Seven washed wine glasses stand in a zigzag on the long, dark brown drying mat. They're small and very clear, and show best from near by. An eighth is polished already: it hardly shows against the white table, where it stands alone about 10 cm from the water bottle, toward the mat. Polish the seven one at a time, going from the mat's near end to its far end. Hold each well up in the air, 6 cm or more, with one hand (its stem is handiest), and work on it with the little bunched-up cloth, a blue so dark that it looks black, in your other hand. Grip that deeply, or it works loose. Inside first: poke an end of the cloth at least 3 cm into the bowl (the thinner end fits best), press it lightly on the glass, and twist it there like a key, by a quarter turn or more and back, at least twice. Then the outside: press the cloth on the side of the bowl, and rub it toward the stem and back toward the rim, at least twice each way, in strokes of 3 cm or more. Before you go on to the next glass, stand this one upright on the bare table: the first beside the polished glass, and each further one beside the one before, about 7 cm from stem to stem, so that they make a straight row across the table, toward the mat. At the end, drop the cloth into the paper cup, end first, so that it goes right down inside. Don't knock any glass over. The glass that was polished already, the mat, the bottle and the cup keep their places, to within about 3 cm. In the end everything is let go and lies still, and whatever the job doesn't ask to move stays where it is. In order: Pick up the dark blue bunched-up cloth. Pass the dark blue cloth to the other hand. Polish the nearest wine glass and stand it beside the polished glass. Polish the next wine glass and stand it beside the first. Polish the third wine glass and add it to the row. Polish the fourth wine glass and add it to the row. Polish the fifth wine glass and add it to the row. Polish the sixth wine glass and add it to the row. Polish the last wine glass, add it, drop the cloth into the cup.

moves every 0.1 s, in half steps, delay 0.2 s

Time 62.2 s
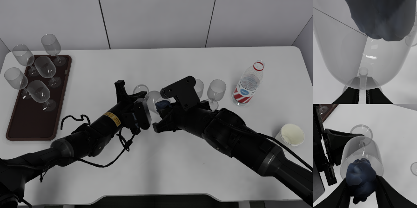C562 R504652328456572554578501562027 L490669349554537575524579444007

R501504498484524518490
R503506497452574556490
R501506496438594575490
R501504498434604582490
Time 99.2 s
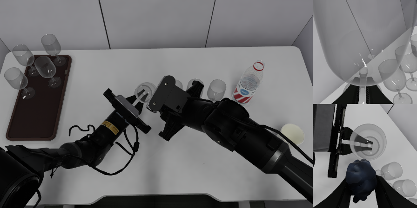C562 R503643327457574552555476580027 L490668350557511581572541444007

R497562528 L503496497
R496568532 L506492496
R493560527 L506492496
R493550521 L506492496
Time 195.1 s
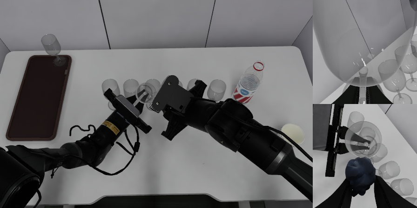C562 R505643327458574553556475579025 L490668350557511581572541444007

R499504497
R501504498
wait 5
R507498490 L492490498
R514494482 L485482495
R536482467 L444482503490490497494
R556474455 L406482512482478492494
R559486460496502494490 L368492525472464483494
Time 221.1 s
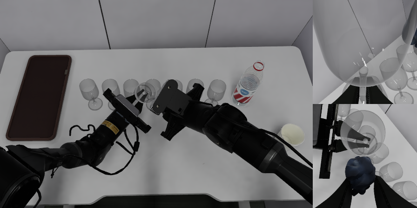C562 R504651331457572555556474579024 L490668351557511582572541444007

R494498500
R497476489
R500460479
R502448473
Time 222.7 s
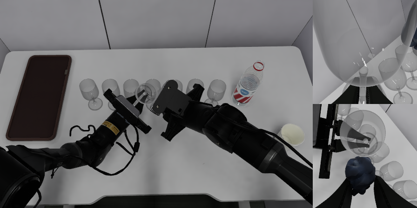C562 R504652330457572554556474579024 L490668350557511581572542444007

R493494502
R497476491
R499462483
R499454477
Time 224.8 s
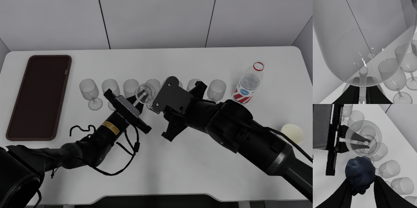C562 R505643326458574553556475579024 L490668350557511581572542444007

R554474456 L396486515482482496494
R556490457494500494490 L357500525474472490494
R548510463489500490490 L339506530471464484494
R531528476487500487490 L333510522471462480494
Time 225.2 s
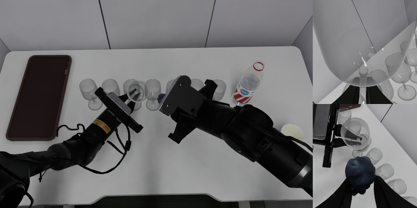C562 R510632321454568557557473578024 L478666351552518583574539445007

R523538488487502487490 L334512514469460478494
R517538493489502488490 L334512501470460476494
R516538495491502489490 L335514491471460474494
R516538497491502489490 L337514477473460472494
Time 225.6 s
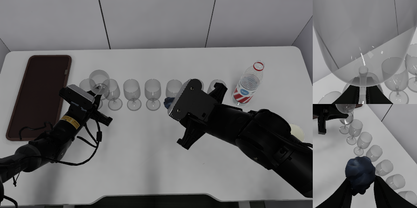C562 R511631319453569556556474579024 L451670354536529589587524457007

R514538496491502489490 L340516469474458471494
R513530498492502491490 L365540482478462472494
R509520499494500494490 L389566498481466473494
R504512501 L439586527489478482494
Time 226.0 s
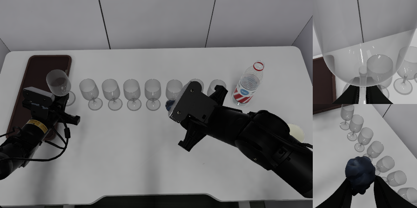C562 R513634318456572554556475579024 L425674350520540590597508475007

R500506500 L478594548496486486494
R496504499 L501590563505490491494
L508582574510492495494
L509572570510492495494
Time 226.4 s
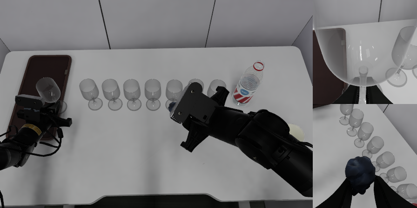C562 R514635318457573553555475579024 L420692355517547587598499482007

L508566566509492497494
L506548548509492497494
L504534535509492497494
L501518523509492497494
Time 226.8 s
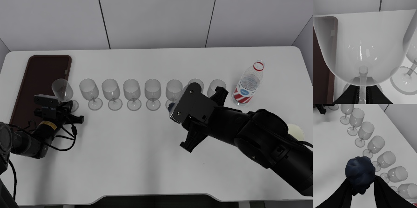C562 R514636318457573553555475579024 L424707363517547587598499481007

L498510520508492494494
L494504517508492496494
L492504512506492496494
L491504508503492497494
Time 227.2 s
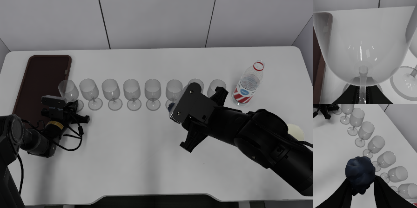C562 R514636318457573553555475579024 L426710366517544588598500482007

L490504505501494496494
L489504503499494496494
L489504503499494496494
L487504502499494496494
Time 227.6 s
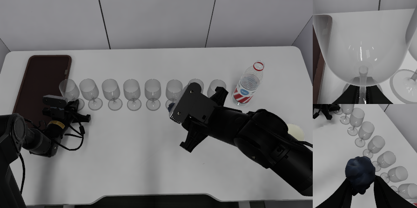C562 R514636318457573553555475579024 L426711367516543589598500482007

L487504502499494496494
L489504501499494497494
L492504499
L492504499
L494502498
L496502499
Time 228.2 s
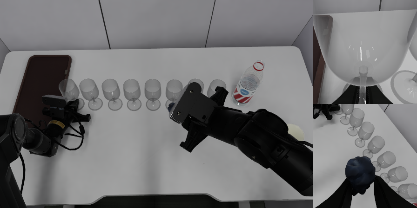C562 R514635318457573553555475579024 L426711367516542589599499483007

L496502499
L496502499
L499502497
hold
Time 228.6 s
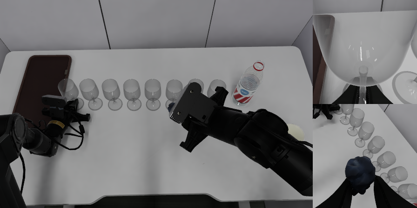C562 R514635318457573553555475579024 L425711367515542589599499484007

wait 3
R519508512499508497490 L501502498500500500530
R536518524495514496490 L501502498500500500530
R578536546488526492490 L501500498500500500521
R611556561482536486490 L502494501
R634570560476542484490 L500490494
R640574554473544485490 L499488485
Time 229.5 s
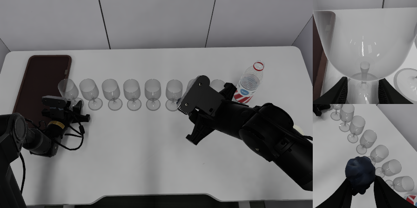C562 R524638325466577555565477573024 L425712367514544589599499485036

R647574541473544487490 L496476461
R647572533472544489490 L492462445506502500500
R649572519471544493490 L491440424508504501500
R651572509470544495490 L491430411510504501500
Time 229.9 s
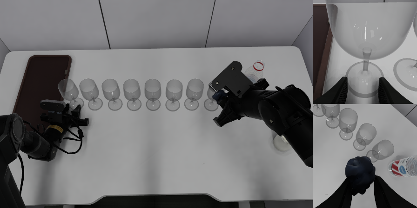C562 R547649334486586549580481556024 L423712360513547588599497487036

R651574494468544496490 L495402423510506501500
R650574485467546498490 L499380443510506501500
R648574472468546500490 L504394468508506501500
R645574461468546502490 L505426477
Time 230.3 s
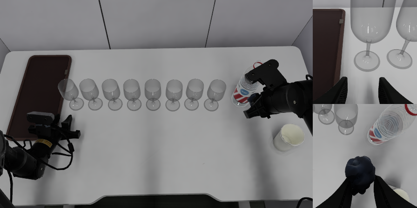C562 R573660335500593537593486535024 L420698346513544589599498486036

R634570451471542505490 L507464485
R620566446472540508490 L507484492
R586550454479530508490 L507492498
R558538464484520505490 L504492499
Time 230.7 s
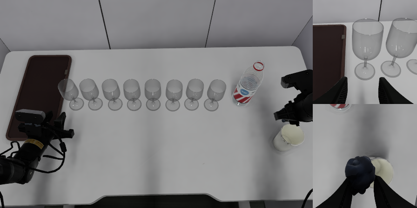C562 R596670329506598521599492511024 L421689344514543589599498486036

R527522475489510503490 L504492501
R510514482493504502490 L504490501
R502510486 L506492502
R502510488 L504494501
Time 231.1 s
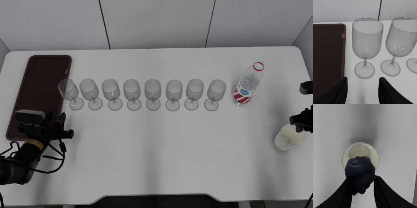C562 R603674326505599515600494503024 L421689343514543589599498485036

R499508489
R499508489
R501506492
R500504494
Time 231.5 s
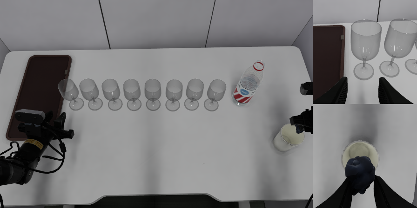C562 R603674326505599515600495503024 L421689343515543589599498485036

R501502496
hold
hold
hold
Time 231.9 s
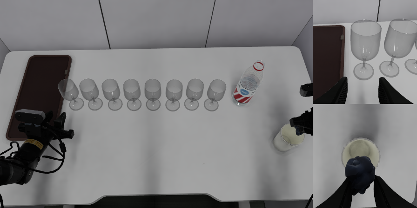C562 R603675325505599514600495502023 L421689343515543589599498485036

hold
R501510503497500501490
R502520507493500502490
R503540509488500505490
R504552514486500504490
R504554514490500505490
R506554514493500502490
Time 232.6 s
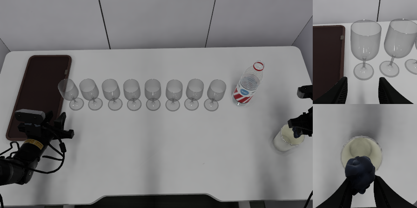C562 R603681325502600506600498503023 L421689343515543589599498485036

R506550514497500501490
R503550509497500501490
R502538507
R502526507498500499490
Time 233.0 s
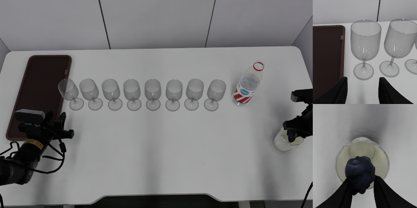C562 R604690326500600501600500503023 L421689343515543589599498485036

R502512507
R502506507
R501500509
R501500509
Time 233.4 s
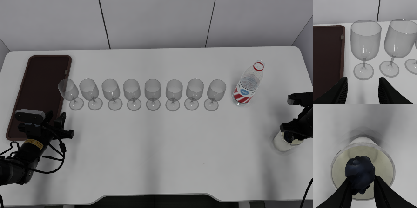C562 R603693325499600499600501503023 L421689343515543589599498485036

R501498509
R501498509
R502498507
R503498505
R503498503
hold
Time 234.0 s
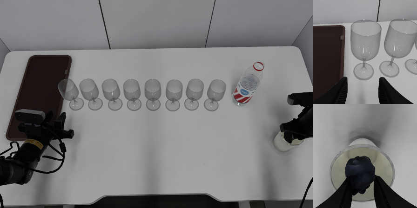C562 R604693326500600499600500503023 L421689343515543589599498485036

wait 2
R501500503502500501515
R501500503502500501515
R499500502500500500512
hold
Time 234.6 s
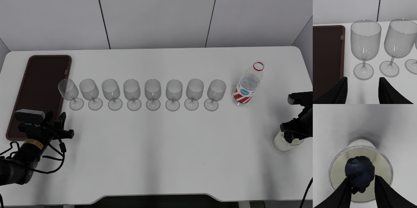C562 R604693326500600500600500503036 L421689343515543589599498485036

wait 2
R499490497
R499478497
R499454497502500501500
R498432493504500499500
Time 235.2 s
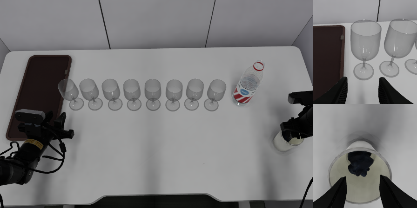C562 R604693327500600501600500503037 L421689343515543589599498485036

R497418495514500496500
R497416495521500492500
R497434497519500493500
R497452495514500496500
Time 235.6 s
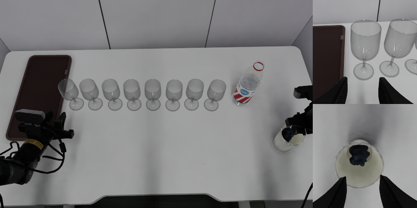C562 R605681327503600507600497503037 L421689343515543589599498485036

R496476494507500498500
R496488494
R496496494
R496498492
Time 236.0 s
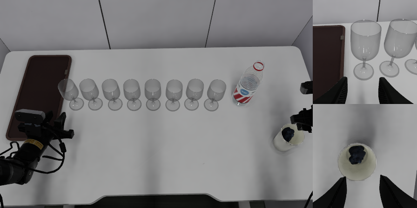C562 R605675327505599514600494502037 L421689344515542589599498485036

R496498492
R496500494
R497500495
R497500497
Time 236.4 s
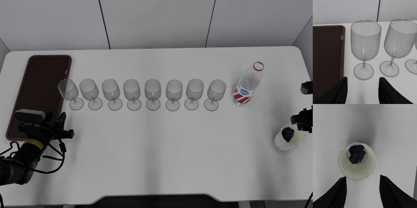C562 R605675327505599514600494502037 L421689344515542589599498485036

hold
hold
hold
hold
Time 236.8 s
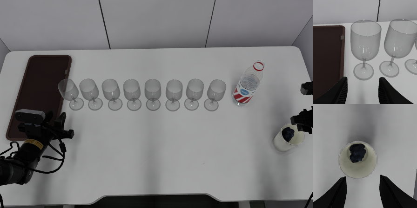C562 R604675326505599513600495502037 L421689344515542589599498485036

hold
hold
hold
hold
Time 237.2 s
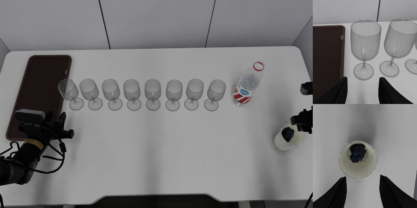C562 R604675326505599513600495502037 L421689344515542589599498485036

hold
hold
hold
hold
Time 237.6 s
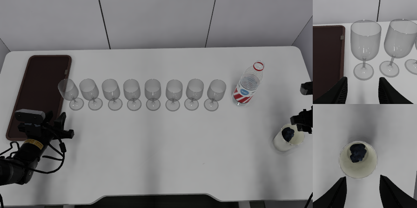C562 R604675326505599513600495502037 L421689344515542589599498485036

hold
hold
hold
hold
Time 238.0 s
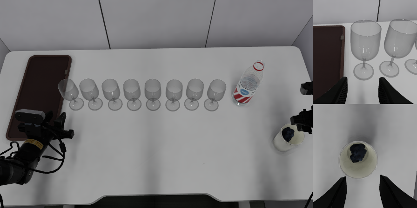C562 R604675326505599513600495502037 L421689344515542589599498485036

done
